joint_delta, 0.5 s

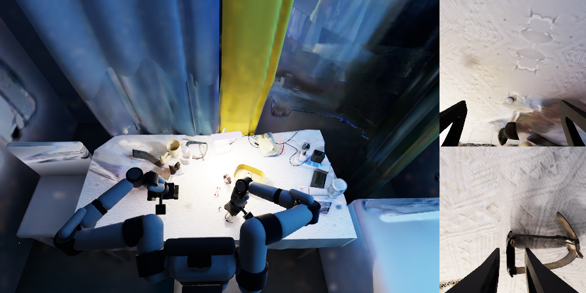R joints -49 52 -74 -114 -88 -64 -36, 290 -137 31, -1 -1 -100, -66 76 0, 23. L joints -18 82 -16 -142 -21 -47 -85, 309 192 171, 0 2 -100, -4 100 2, 89. Camera -138 -41 1267, 55 -2 -83, -2 -100 1

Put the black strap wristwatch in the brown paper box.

R504497502507496504506477 L497496500505503496496500
